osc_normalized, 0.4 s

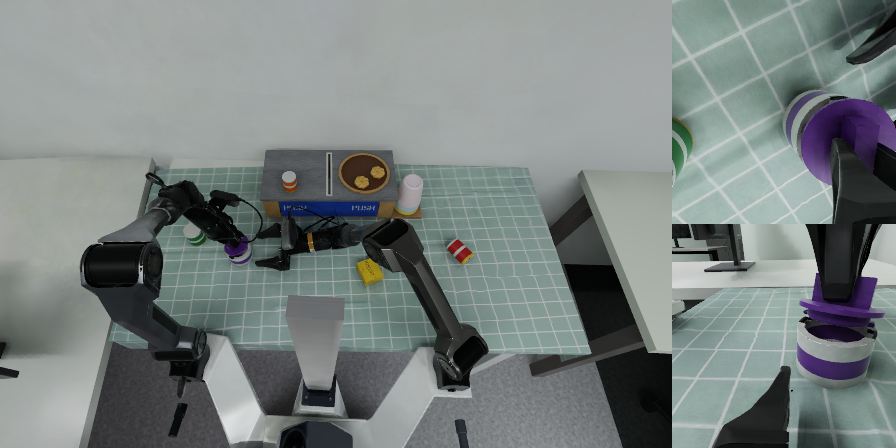R 290 184 31, -11 98 -17, 99 11 -1, 79. L 284 249 80, 2 -28 -96, -39 -89 25, 13. Camera -162 -24 914, 52 0 -85, 3 -100 2

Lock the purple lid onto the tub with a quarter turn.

[0.000, 0.000, 0.000, 0.000, 0.000, 0.000, -0.58, 0.001, 0.001, -0.010, 0.000, 0.000, 0.000, 1.00]
